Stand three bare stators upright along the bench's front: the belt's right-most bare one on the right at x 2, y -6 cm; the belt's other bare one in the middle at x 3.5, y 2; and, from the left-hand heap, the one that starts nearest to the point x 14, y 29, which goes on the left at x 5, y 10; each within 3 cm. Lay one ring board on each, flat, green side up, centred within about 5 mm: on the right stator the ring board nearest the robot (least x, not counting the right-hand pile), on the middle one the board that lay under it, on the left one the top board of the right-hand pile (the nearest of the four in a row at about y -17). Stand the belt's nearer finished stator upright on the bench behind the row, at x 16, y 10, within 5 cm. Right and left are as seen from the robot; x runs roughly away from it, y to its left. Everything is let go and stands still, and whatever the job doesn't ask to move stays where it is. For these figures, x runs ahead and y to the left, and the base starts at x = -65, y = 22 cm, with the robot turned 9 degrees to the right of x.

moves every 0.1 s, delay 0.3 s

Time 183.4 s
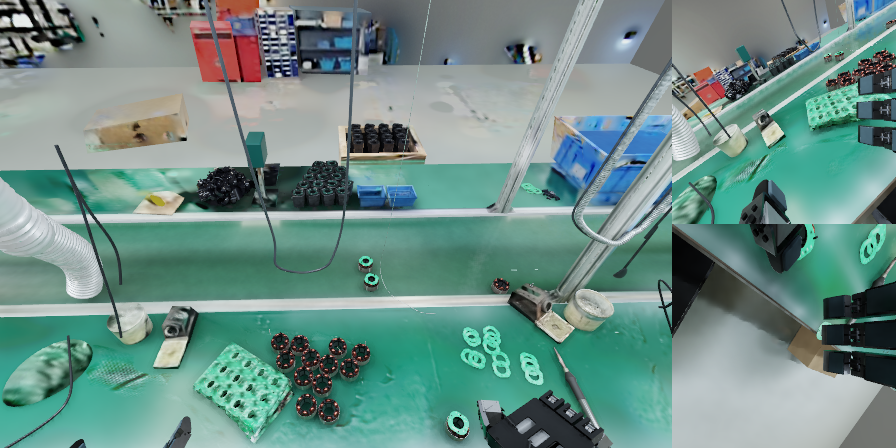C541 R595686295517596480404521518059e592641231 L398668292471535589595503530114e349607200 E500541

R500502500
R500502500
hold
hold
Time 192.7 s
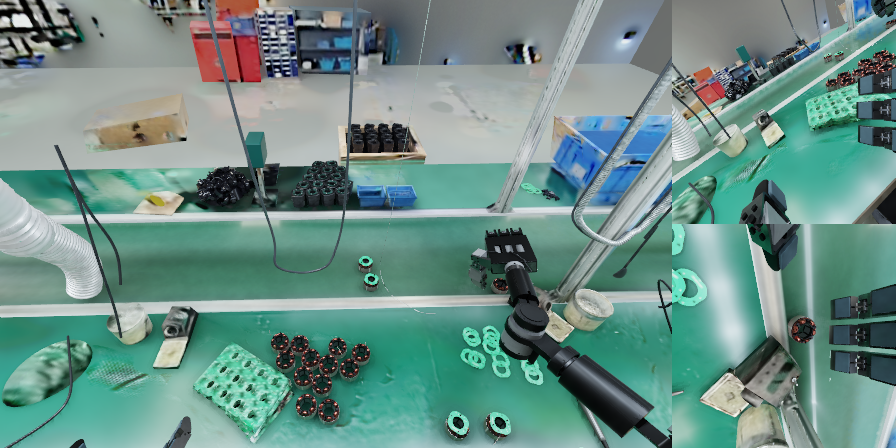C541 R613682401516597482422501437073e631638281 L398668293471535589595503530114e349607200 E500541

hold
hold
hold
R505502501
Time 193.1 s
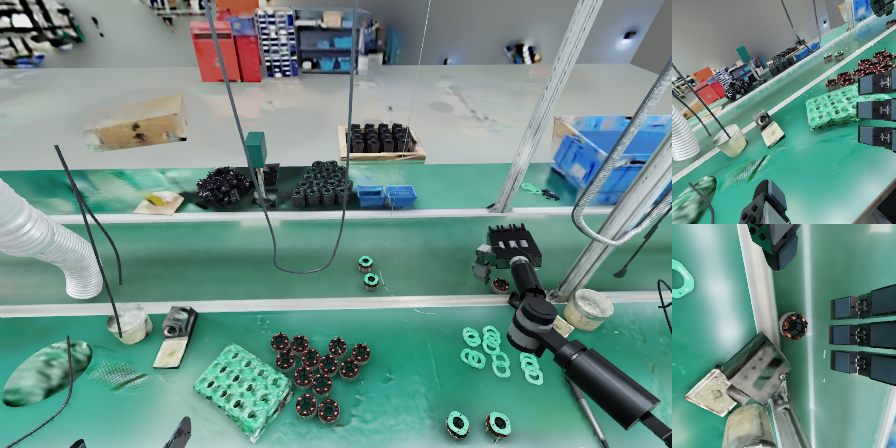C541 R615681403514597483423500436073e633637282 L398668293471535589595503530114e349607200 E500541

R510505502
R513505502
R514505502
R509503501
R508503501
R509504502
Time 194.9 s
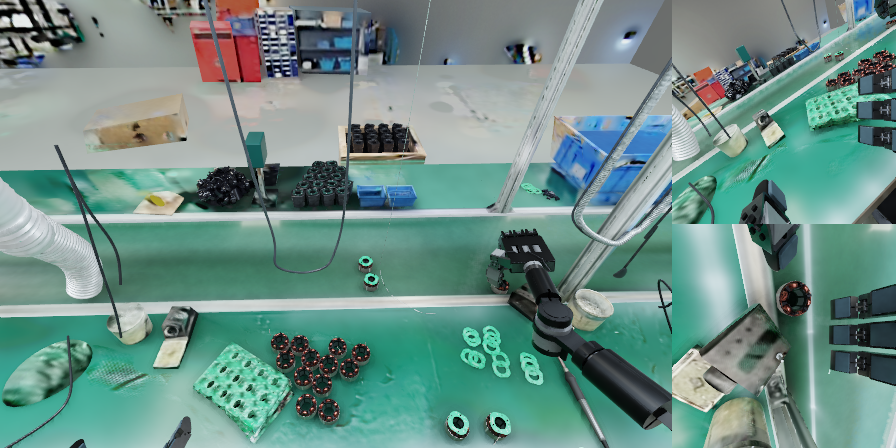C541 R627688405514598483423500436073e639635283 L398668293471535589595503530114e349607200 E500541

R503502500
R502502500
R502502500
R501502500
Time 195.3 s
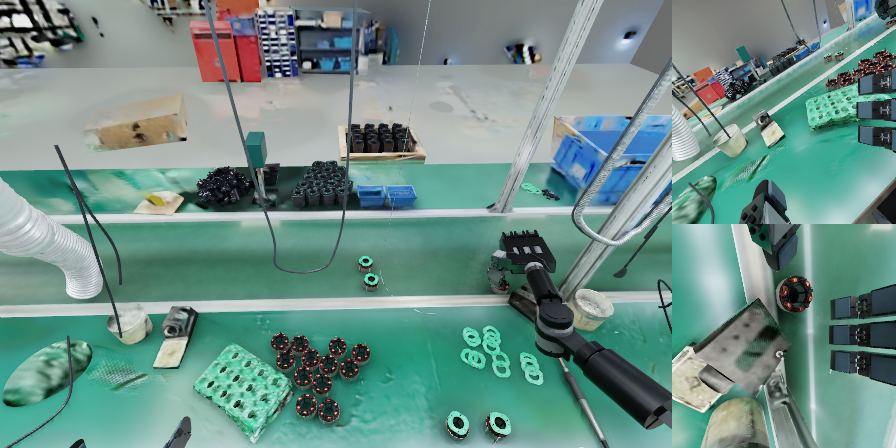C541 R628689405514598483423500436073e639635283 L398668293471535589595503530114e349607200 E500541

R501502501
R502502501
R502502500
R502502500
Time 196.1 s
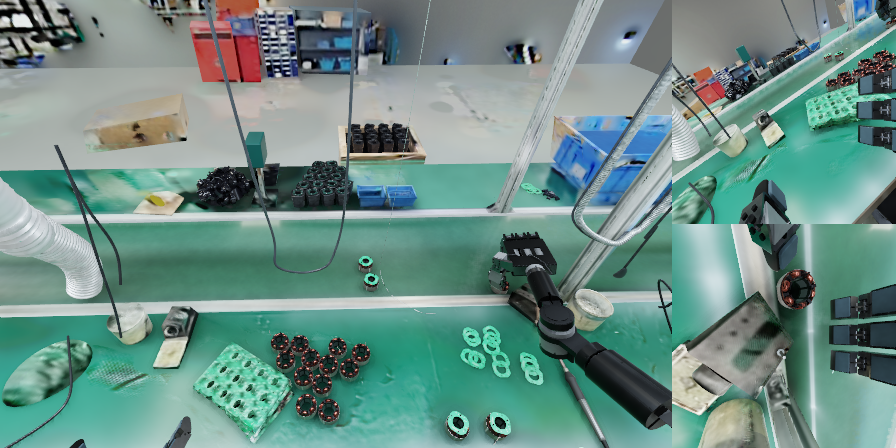C541 R630691405514597483423500436073e640635283 L398668293471535589595503530114e349607200 E500541

hold
hold
hold
hold
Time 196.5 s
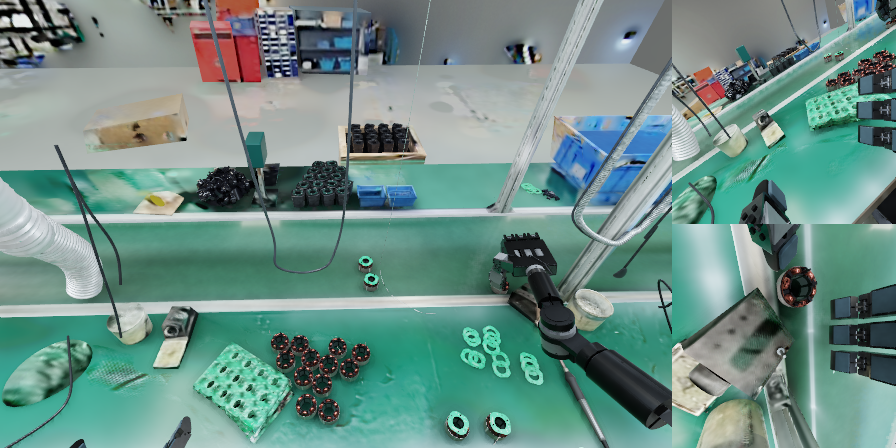C541 R631692406514597483423500436073e640634283 L398668293471535589595503530114e349607200 E500541

R500503500
R501506499
R501504499
R500504500
R500505500
R500505500
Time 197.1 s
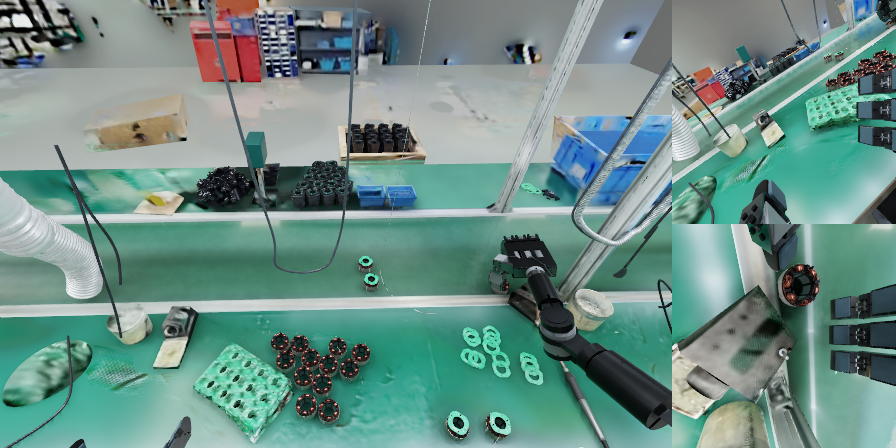C541 R631694405514598483423500436073e640634283 L398668293471535589595503530114e349607200 E500541

R500504500
R500503500
R500502500
R500503500
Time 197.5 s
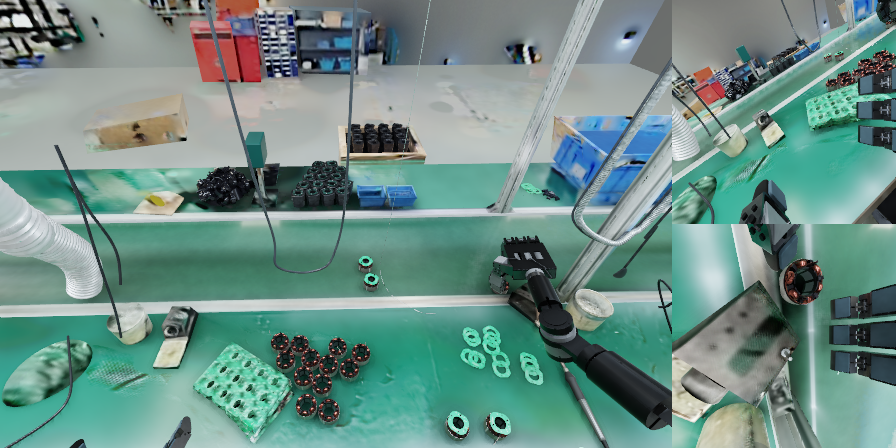C541 R631695405514597483423500436073e640634284 L398668293471535589595503530114e349607200 E500541

R500503500
R500503500
R500503500
R500503500
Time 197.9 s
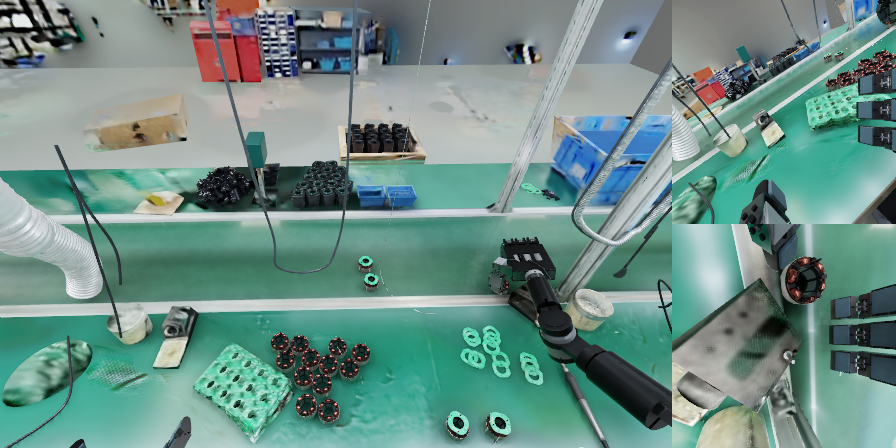C541 R632697405514597483423500436073e640634284 L398668293471535589595503530114e349607200 E500541

R500502500
R500502500
R500502500
R500502500
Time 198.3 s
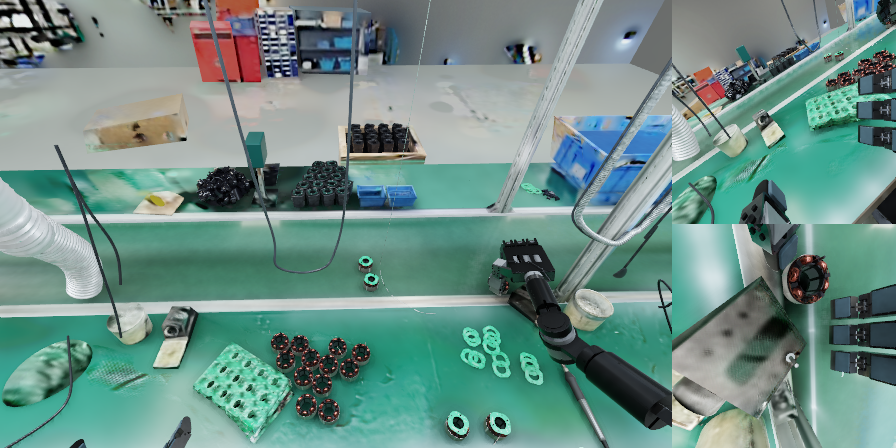C541 R632698405514597483423500436073e640634284 L398668293471535589595503530114e349607200 E500541

R500503500
R500503500
R500502500
R500502500
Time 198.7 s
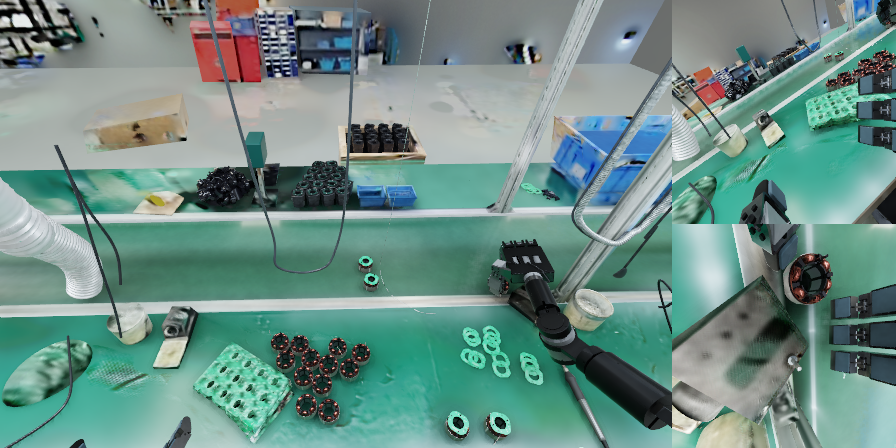C541 R632699405514597483423500436073e639634285 L398668293471535589595503530114e349607200 E500541

hold
hold
hold
hold
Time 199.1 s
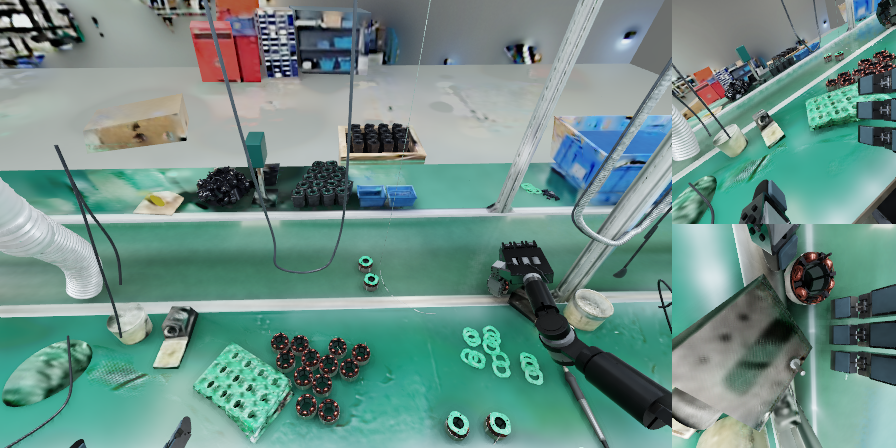C541 R632700405514598483423500436073e639634285 L398668293471535589595503530114e349607200 E500541

hold
R500500500500500500460
R500500500500500500460
hold
hold
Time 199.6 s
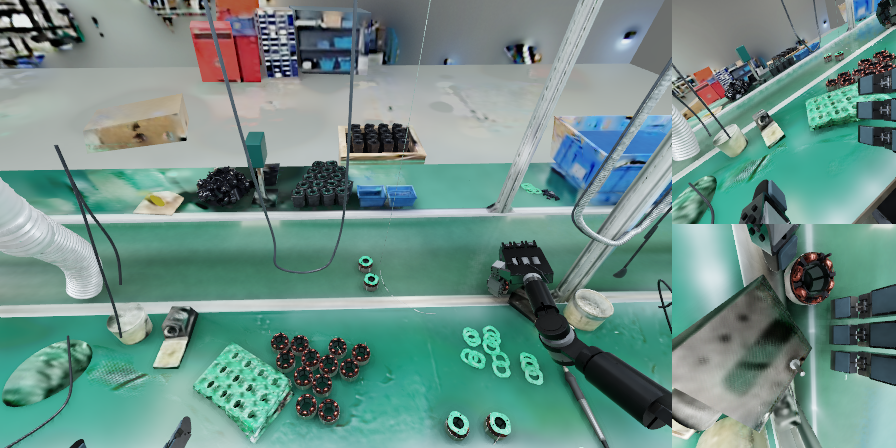C541 R632700405514598483423500436053e639634285 L398668293471535589595503530114e349607200 E500541

hold
hold
hold
hold
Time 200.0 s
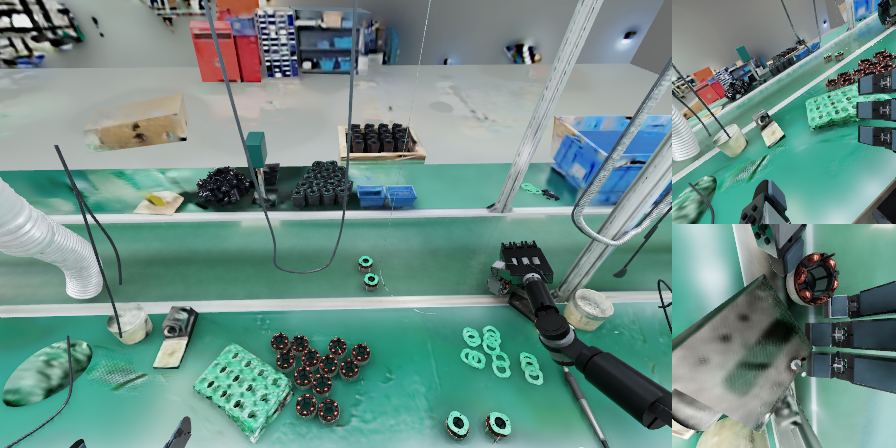C541 R632700405514597483423500436033e639634285 L398668293471535589595503530114e349607200 E500541

R500495500
R500490500
R498487500
R498487500
R497486500
R497486500
R498488500
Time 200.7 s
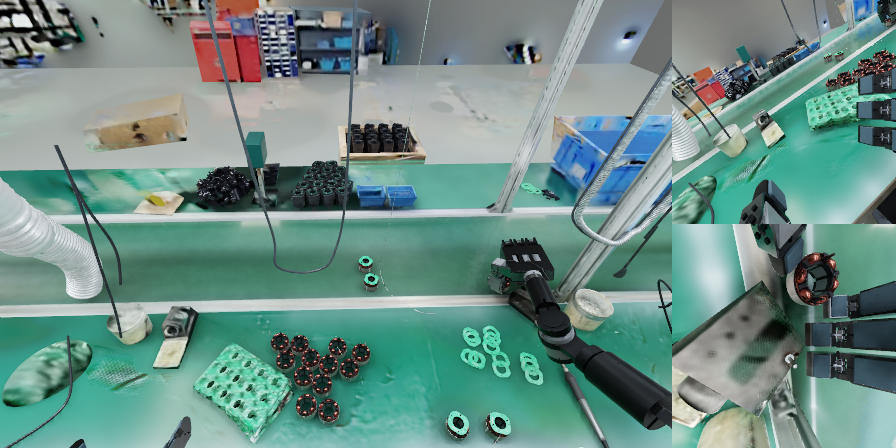C541 R631696405515597483423500436033e639634284 L398668293471535589595503530114e349607200 E500541

R498488500
R498487499
R497487499
R497486500
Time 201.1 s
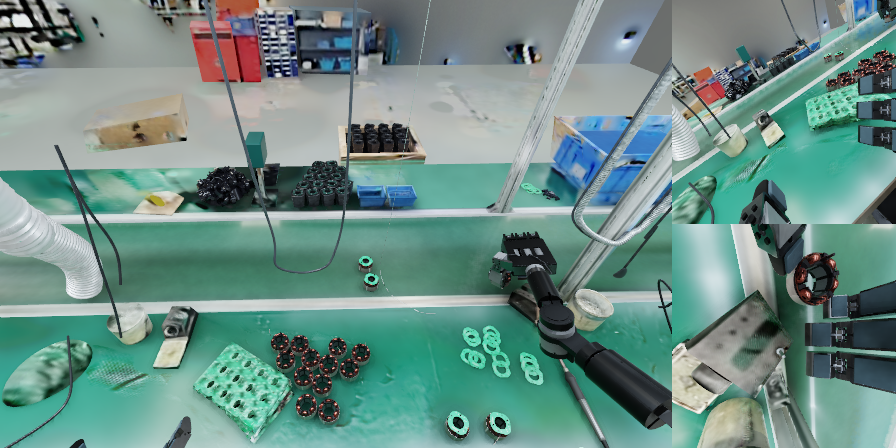C541 R630691405515597483423500436033e639635283 L398668293471535589595503530114e349607200 E500541

R498488500
R494490499
R490492498
R487492498
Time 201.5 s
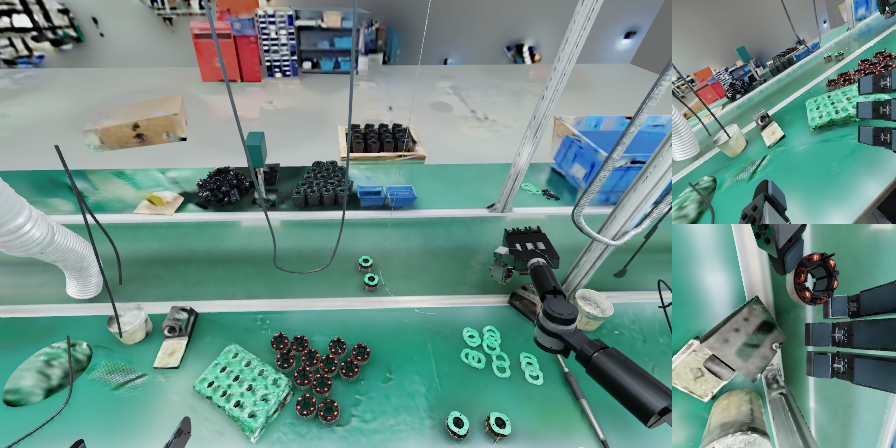C541 R629685405515597483423500436033e640635282 L398668293471535589595503530114e349607200 E500541

R488493498
R487493498
R488493498
R491495499
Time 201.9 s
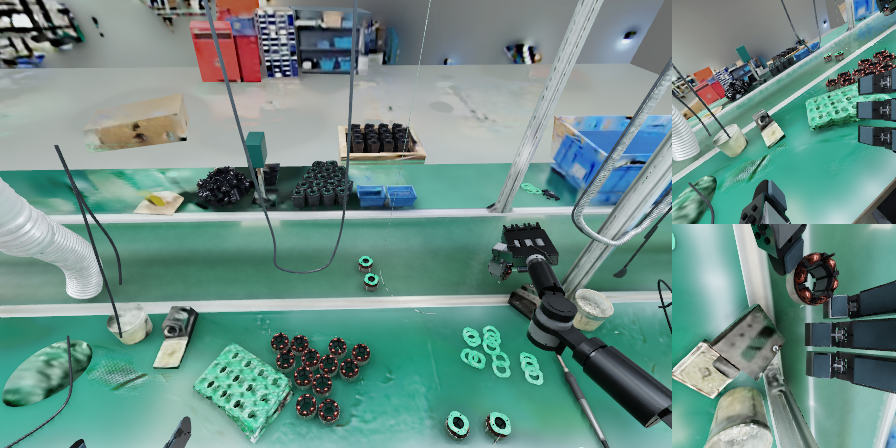C541 R626681404515597483423500436033e639635282 L398668293471535589595503530114e349607200 E500541

R492495499
R490493498
R488492498
R487492498
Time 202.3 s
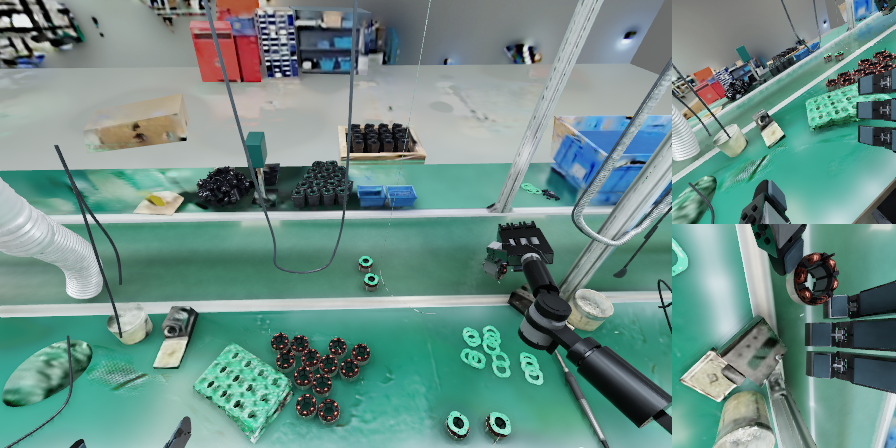C541 R622679403515597482423500436033e637636282 L398668293471535589595503530114e349607200 E500541

R487492498
R488493498
R492495499
R497498500
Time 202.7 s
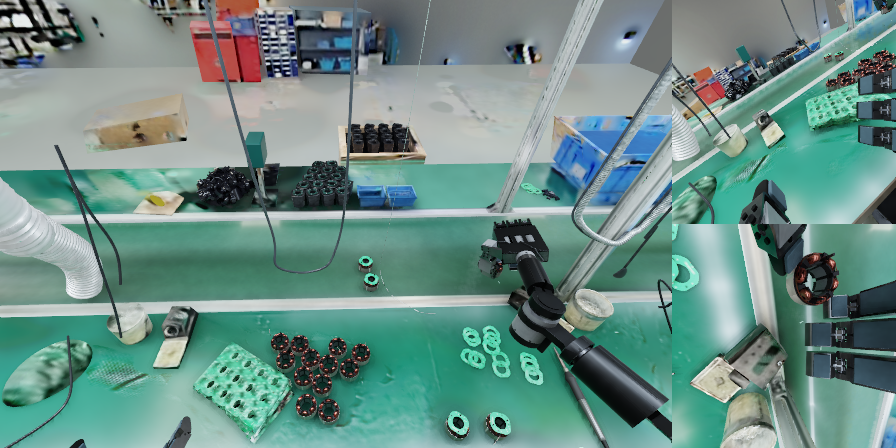C541 R617676402515597482423500436033e635637282 L398668293471535589595503530114e349607200 E500541

hold
hold
hold
R500503496e501501497
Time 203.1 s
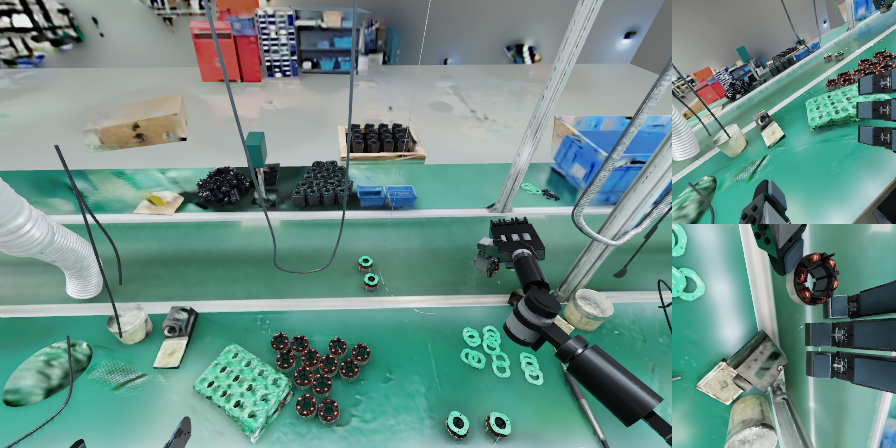C541 R614675402515597482423500436033e634637282 L398668293471535589595503530114e349607200 E500541

R500510484499500498500e505502489
R501520467498500496500e509504478
R501527451498500495500e514504466
R502530438498500494500e518502458
R502529427498499494500e521499451
R501525419498498495500e524494447
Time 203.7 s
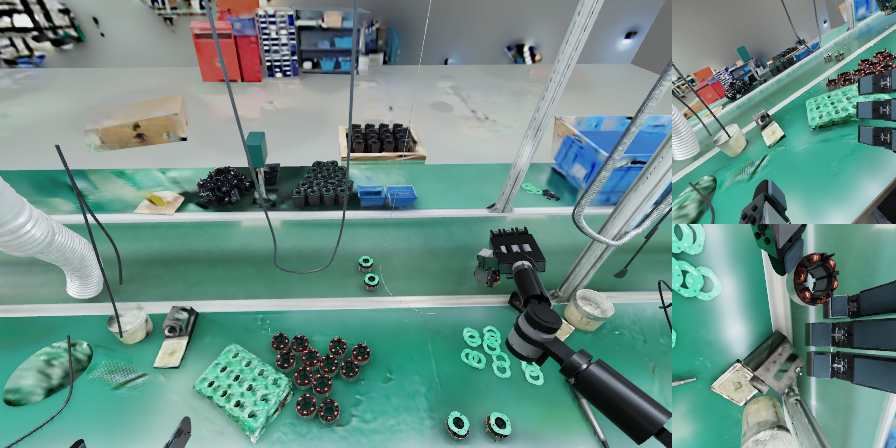C541 R613680393517597481423501437033e636638276 L398668293471535589595503530114e349607200 E500541

R499518414499498497500e526488445
R498510412500497499500e526482445
R496500415501496500500e526477449
R496492419501496502500e525472453
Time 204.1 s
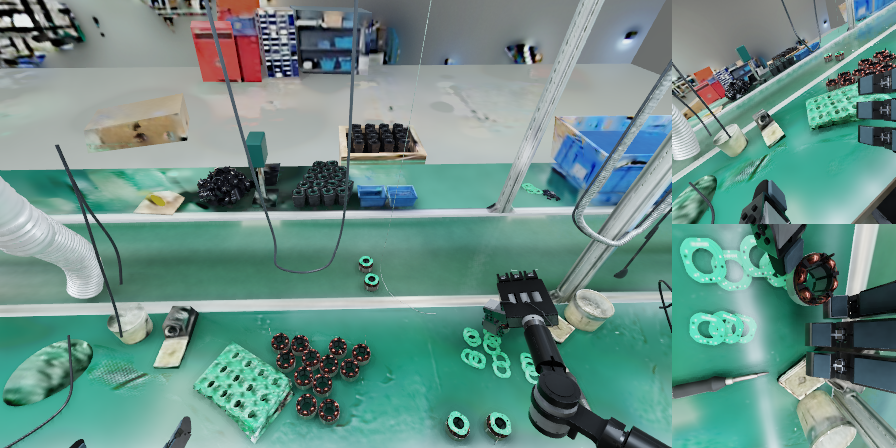C541 R613691361524595479424505435033e645636256 L398668293471535589595503530114e349607200 E500541

R495485427501497504500e523471459
R495481437501498504500e519471467
R495481450501498504500e516474475
R496485464500498504500e512480482
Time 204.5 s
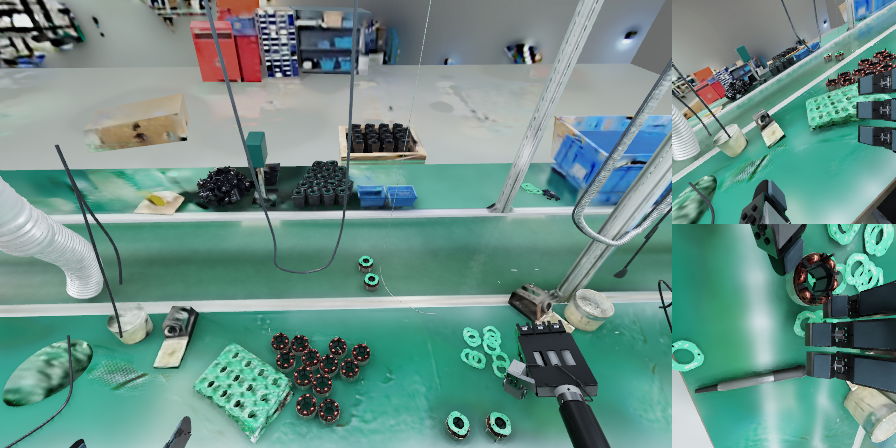C541 R611690327522596482427504432033e656627235 L398668293471535589595503530114e349607200 E500541

R498490479e507487489
R500496492e502495496
hold
hold
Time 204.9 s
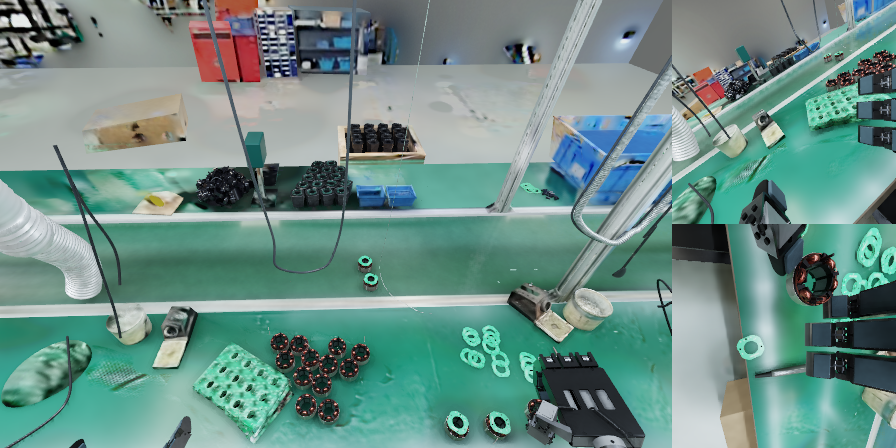C541 R609683308517597483429500430033e662618225 L398668293471535589595503530114e349607200 E500541

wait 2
R500506500
R500511500
R500513500
R500512500
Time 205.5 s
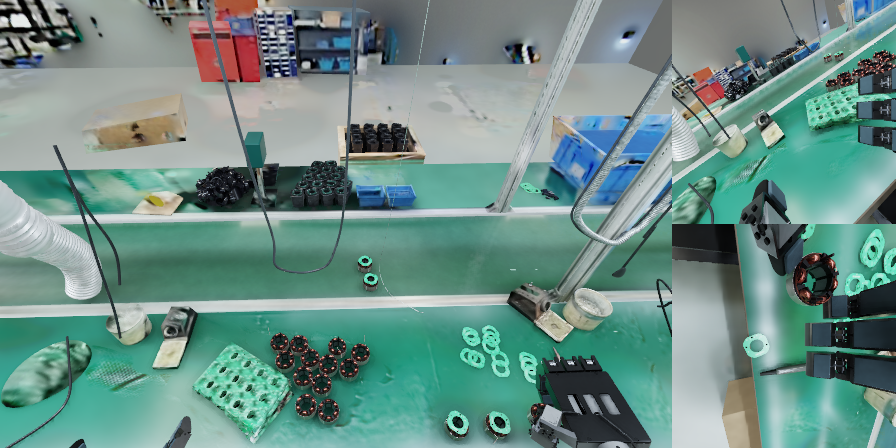C541 R609683307516597483429500430033e662617224 L398668293471535589595503530114e349607200 E500541

R500509501
R500508501
R499508500
R499507500
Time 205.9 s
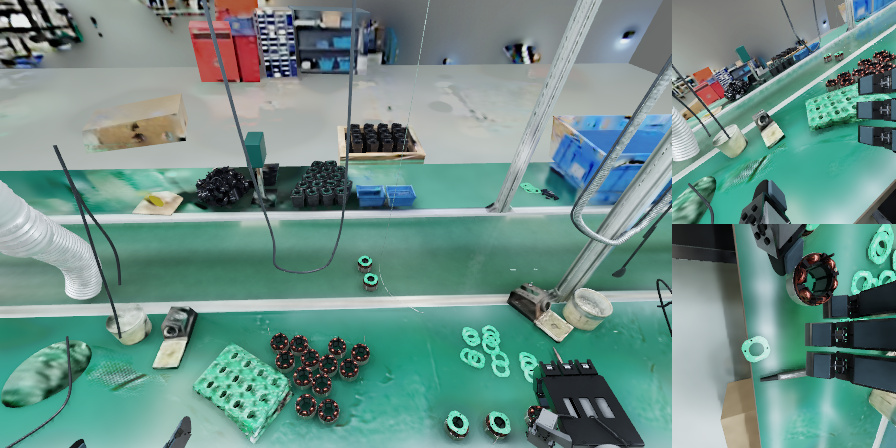C541 R609687307516597484429500430033e661618225 L398668293471535589595503530114e349607200 E500541

R500507500
R500506500
R500505500
R500505500
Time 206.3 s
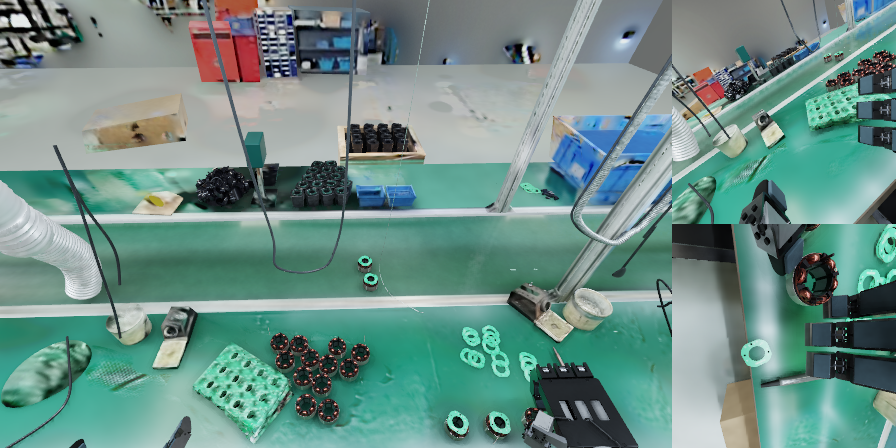C541 R609691307516597484429500430033e660619225 L398668293471535589595503530114e349607200 E500541

R500505500
R499504500
R499503500
R500503500
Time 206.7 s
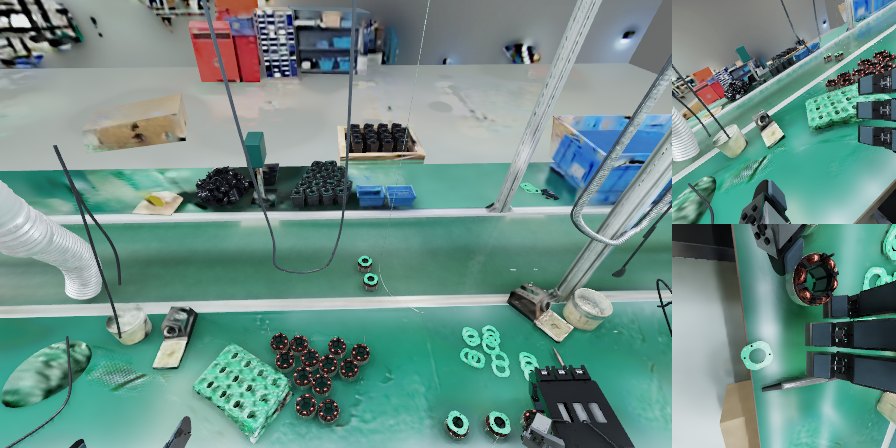C541 R609693307516597484429500430033e660620226 L398668293471535589595503530114e349607200 E500541

R500503500
R500503500
R500502500
R500502500
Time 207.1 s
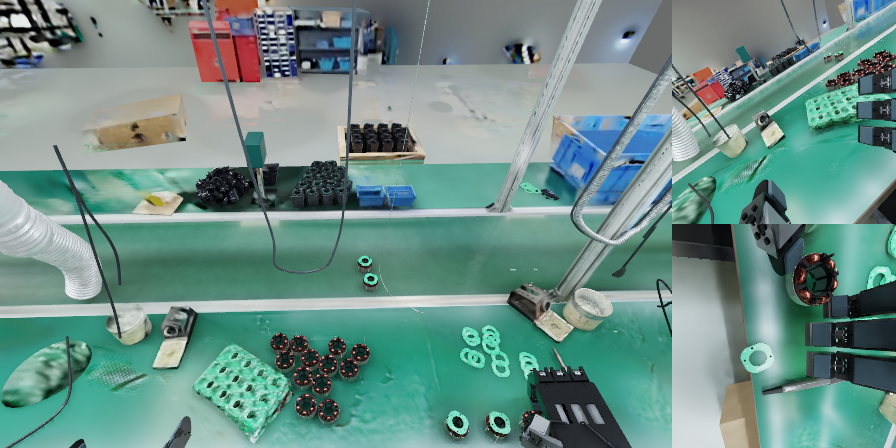C541 R609695307516597484429500430033e659621226 L398668293471535589595503530114e349607200 E500541

R500502501
R499502500
R499503500
R500503500
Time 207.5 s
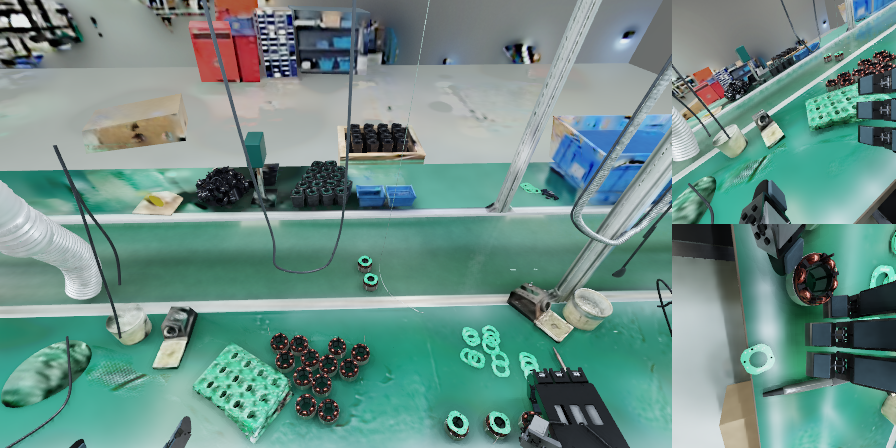C541 R609696307516597484429500430033e659621226 L398668293471535589595503530114e349607200 E500541

R500502500
R500502500
R500503500
hold
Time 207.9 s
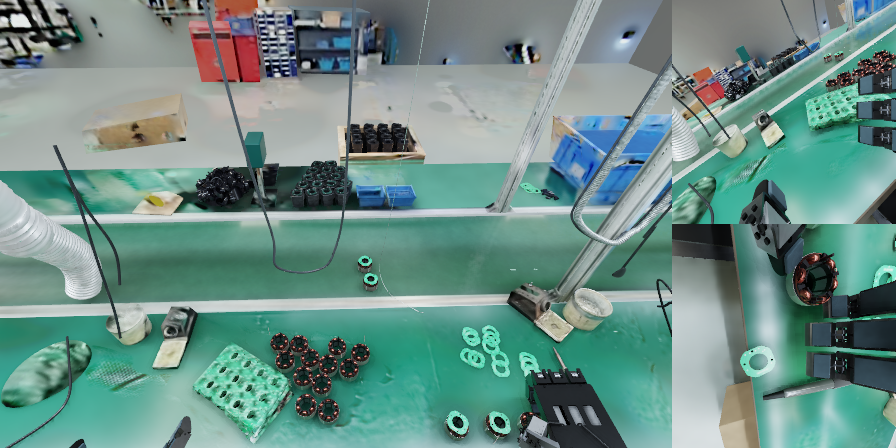C541 R609697307516597484429500430033e658622226 L398668293471535589595503530114e349607200 E500541

hold
hold
hold
R500500500500500500540
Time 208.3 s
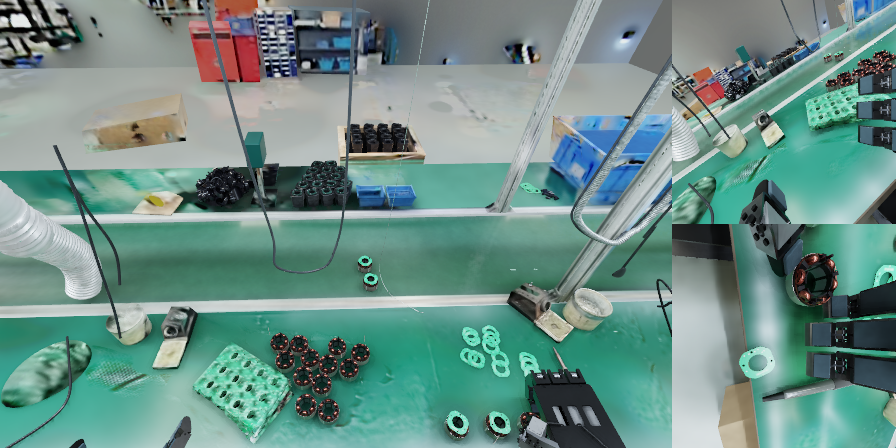C541 R609697307516597484429501430033e658622226 L398668293471535589595503530114e349607200 E500541

R500500500500500500540
R500500500500500500514
hold
hold
hold
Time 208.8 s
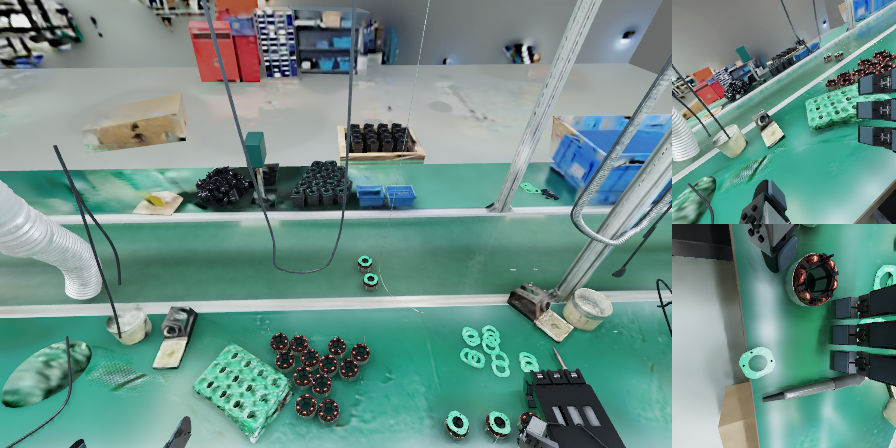C541 R609697307516597484429501430073e658622226 L398668293471535589595503530114e349607200 E500541

hold
R500497500
R500494500
R500493499
R500493500
R500490500
R500487500
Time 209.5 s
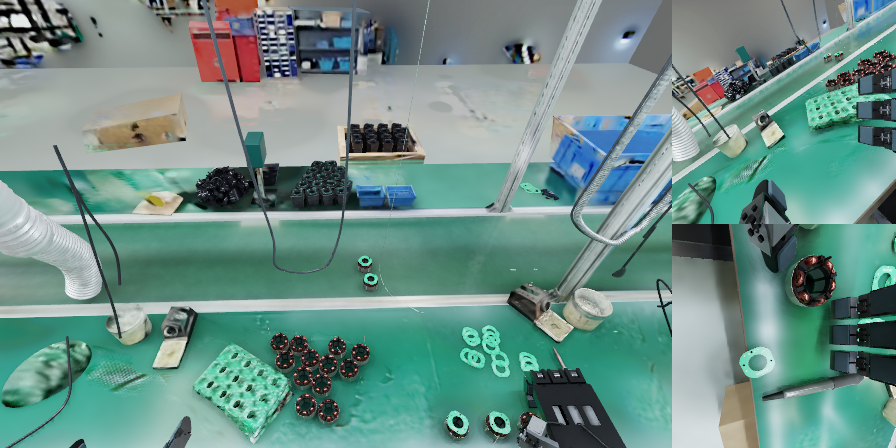C541 R609696307516597484429500430073e658622226 L398668293471535589595503530114e349607200 E500541

R500486500
R501486500
R501486500
R500486500
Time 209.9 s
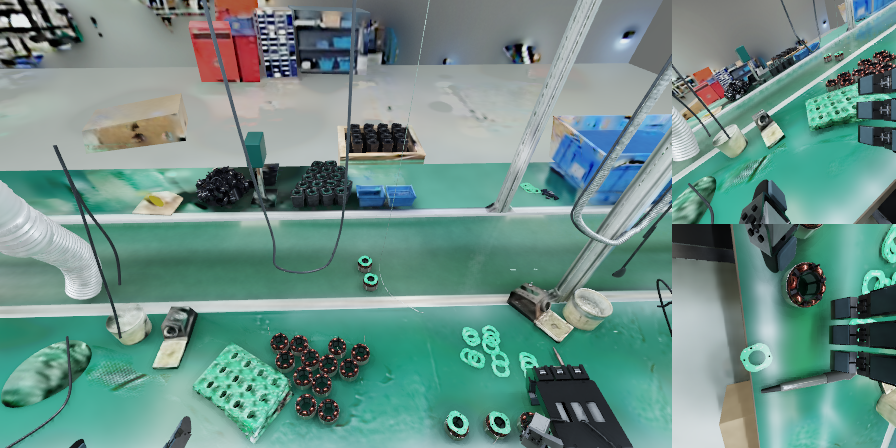C541 R609692307516597484429500430073e660620225 L398668293471535589595503530114e349607200 E500541

R500486500
R500486500
R500486500
R500486500
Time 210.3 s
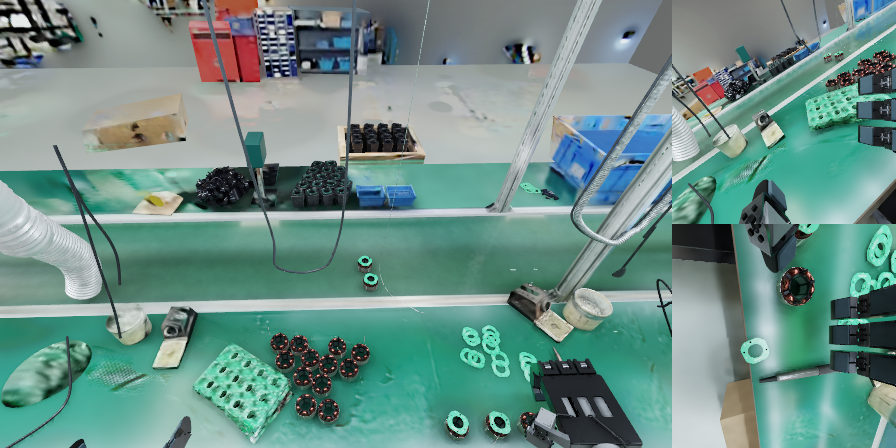C541 R609686307516597484429500430073e661618225 L398668293471535589595503530114e349607200 E500541

R500492500
R500498500
hold
hold
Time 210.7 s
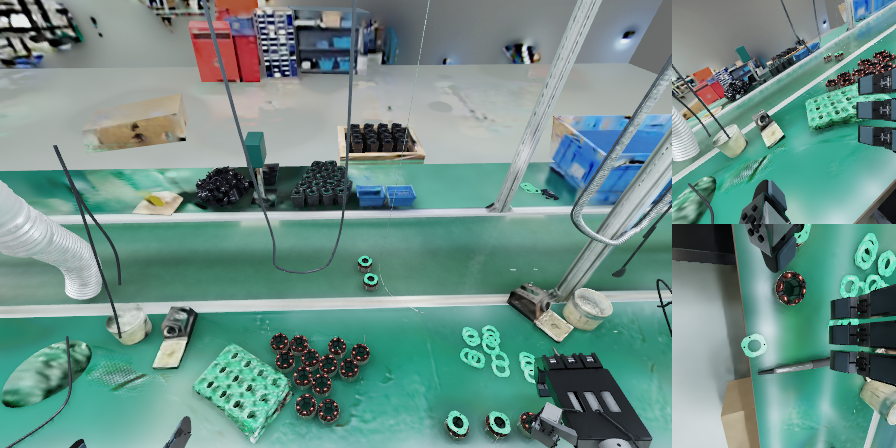C541 R609680307516597484429500430073e662617224 L398668293471535589595503530114e349607200 E500541

R505499505502503500500e497502500
R518499518505511499500e489511501
R536499532509522499500e477522502
R551497540513532499500e464532505
R561497534514539499500e454536510
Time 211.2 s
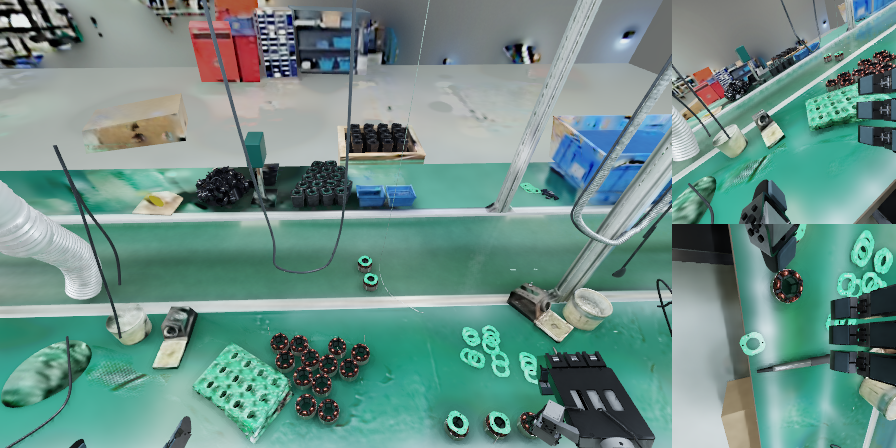C541 R611680309516598485426502433073e661618225 L398668293471535589595503530114e349607200 E500541

R564499521514545501500e446538516
R560505502513550502500e437537522
R546512483510551503500e431532528
R524518466506550505500e430525532
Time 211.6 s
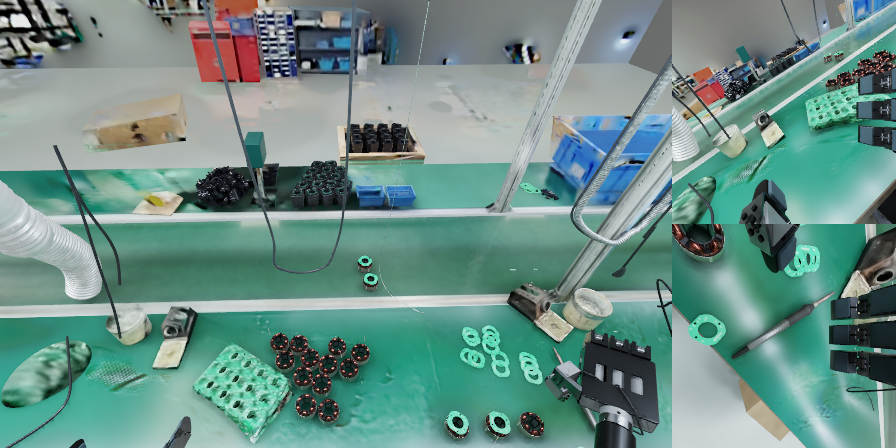C541 R634679323513599497403512478073e645631228 L398668293471535589595503530114e349607200 E500541

R500522455501547506500e431517535
R478522453498541506500e437508534
R463518455496536506500e443502532
R458511463494527506500e454497527
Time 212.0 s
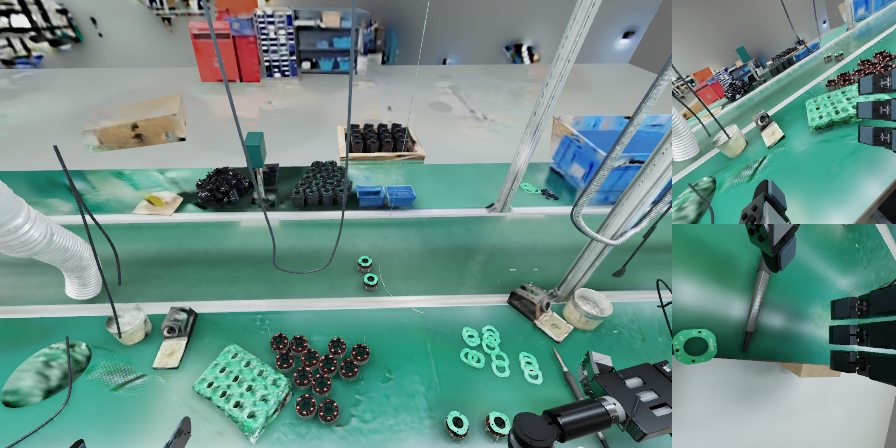C541 R651685314508600500414507551073e618643240 L398668293471535589595503530114e349607200 E500541

R462506473494519505500e465496520
R476503486496511503500e480497512
R490501495499504501500e492498506
R497500499
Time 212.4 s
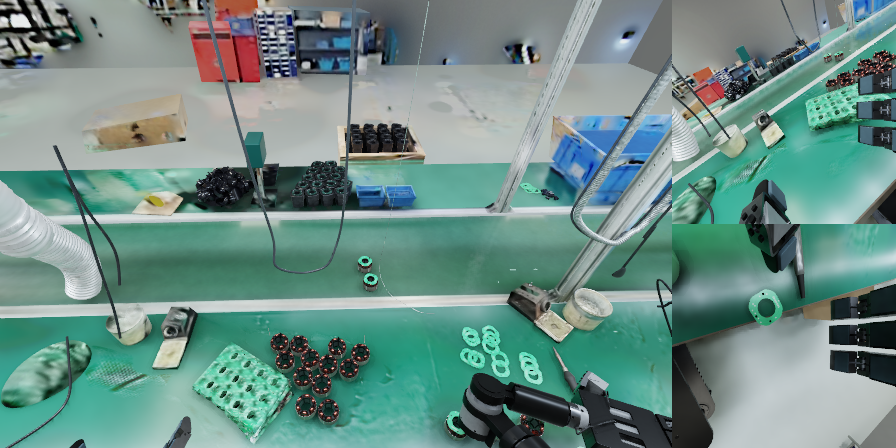C541 R637691296499600492447506585073e596645252 L398668293471535589595503530114e349607200 E500541

hold
hold
hold
R501502500500500500484
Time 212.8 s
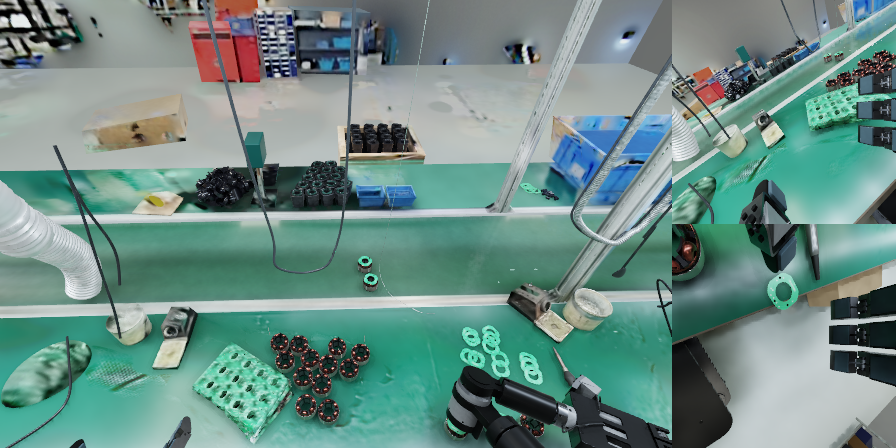C541 R632692294496599490453507588073e591644254 L398668293471535589595503530114e349607200 E500541

R500505500500500500484
R500506500
R500505500
R500505500e492498500
R500504500e491497501
R499503500
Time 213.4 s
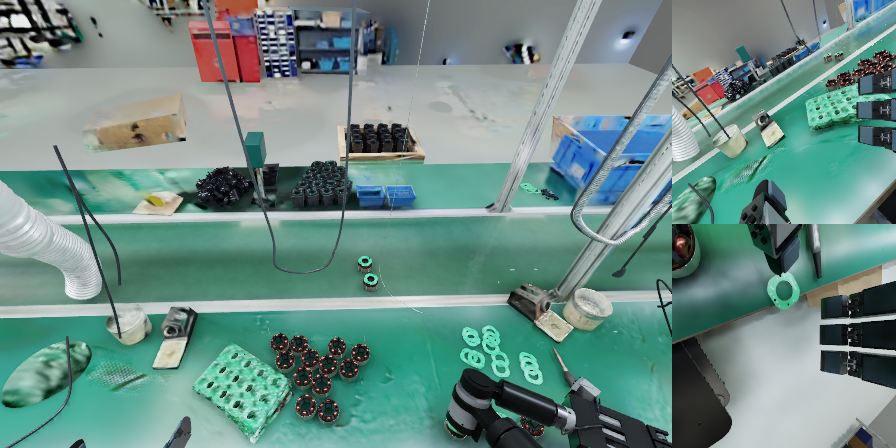C541 R633694293497599490453507588056e591644254 L398668293471535589595503530114e349607200 E500541

R499503500
R500503500
R500503500
R500502500
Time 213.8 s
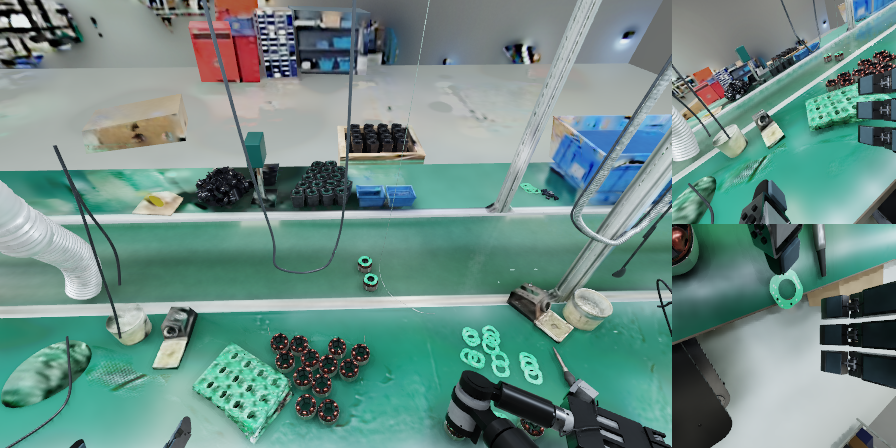C541 R633695293497599490453507588057e589643254 L398668292471535589595503530114e349607200 E500541

R500502500
R500503500
R500503500
R499502500e493498501
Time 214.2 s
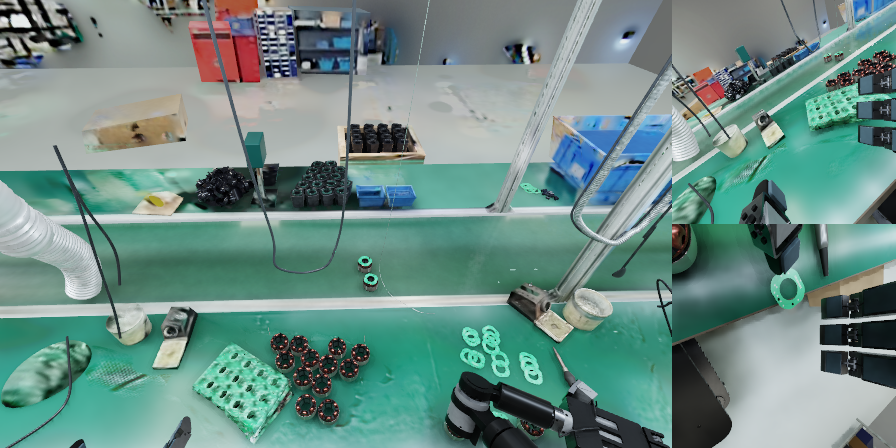C541 R633696293497599490453507588057e589643255 L398668293471535589595503530114e349607200 E500541

R499502500e493498501
R499503500
R500503500
R500502500
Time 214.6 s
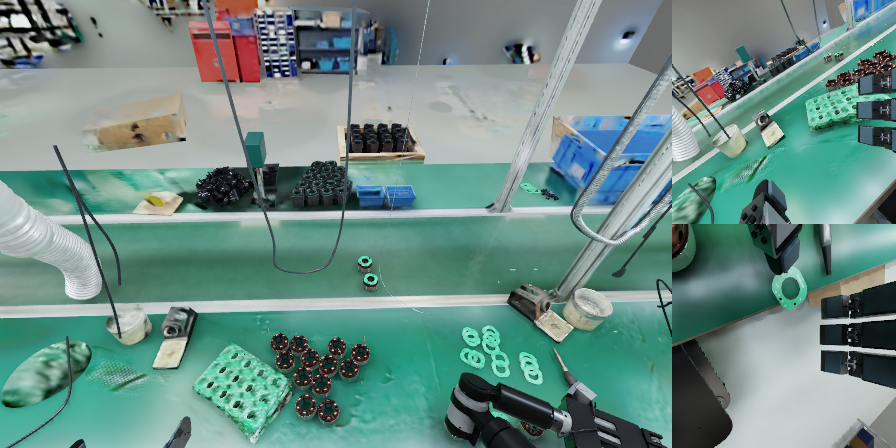C541 R633698293497599490453507588057e588643255 L398668292471535589595503530114e349607200 E500541

R500502500
hold
hold
hold
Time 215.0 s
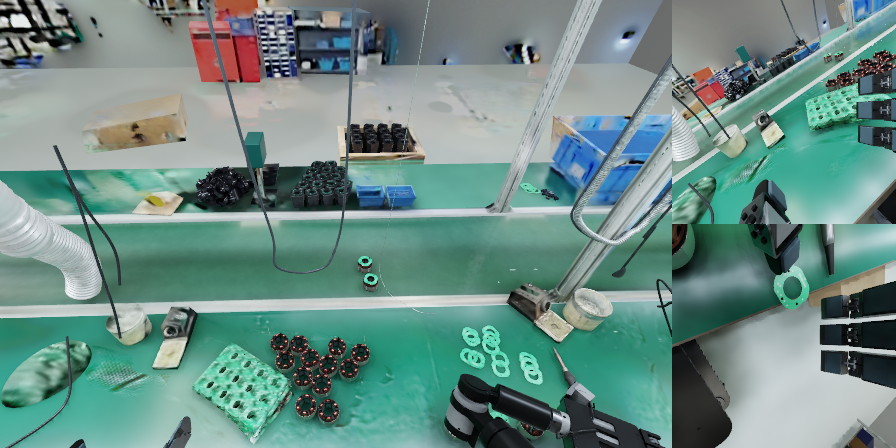C541 R633699293497599490453507588057e587643255 L398668292471535589595503530114e349607200 E500541

hold
R499500500
R498500500
R499501500
R500502500
R499502500
R499502500
